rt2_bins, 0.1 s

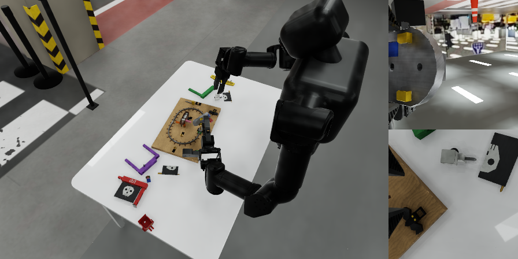R 457 -247 136, 9 13 -99, -81 59 0, 36. L 397 30 196, 55 -80 24, -16 18 97, 76. Camera 49 745 1082, 31 -55 -78, -87 -50 0

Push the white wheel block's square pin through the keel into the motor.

0 130 122 124 126 132 126 163 128 128 128 128 128 128 165
